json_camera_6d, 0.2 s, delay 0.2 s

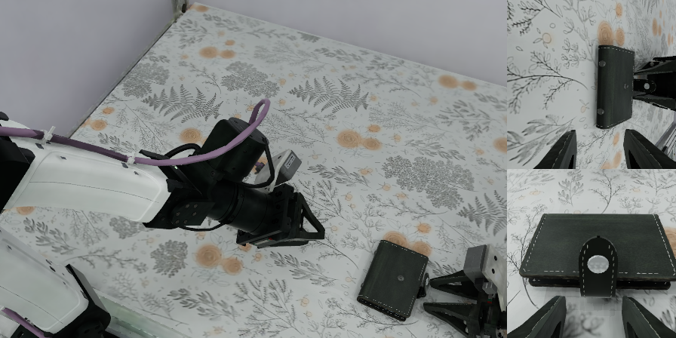R 259 181 733, -83 -4 55, 42 -71 57, 38. L 80 92 727, 80 36 48, 58 -30 -76, 32. Camera 703, 0 -62 -78
{"right": {"position": [0.259, 0.181, 0.733], "rotation": [-0.368, -0.708, -0.603, 0.415, -0.705, 0.575], "gripper": 0.038}, "left": {"position": [0.080, 0.092, 0.727], "rotation": [0.131, -0.885, 0.447, 0.581, -0.296, -0.758], "gripper": 0.032}}

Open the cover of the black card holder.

{"right": {"position": [0.244, 0.175, 0.740], "rotation": [-0.363, -0.712, -0.601, 0.443, -0.699, 0.562], "gripper": 0.038}, "left": {"position": [0.080, 0.092, 0.727], "rotation": [0.130, -0.885, 0.447, 0.581, -0.298, -0.758], "gripper": 0.031}}
